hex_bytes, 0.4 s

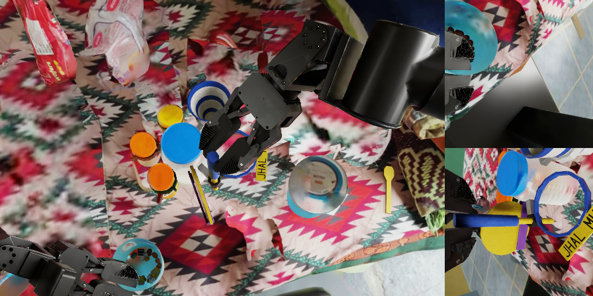R -12 616 213, -60 69 -41, 56 0 -83, 19. L -178 797 18, 68 70 -21, -37 8 -93, 7. Camera 865, 0 94 35, 100 0 0

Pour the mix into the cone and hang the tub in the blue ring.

8457FD848800800800FFF800800800800800800FFF
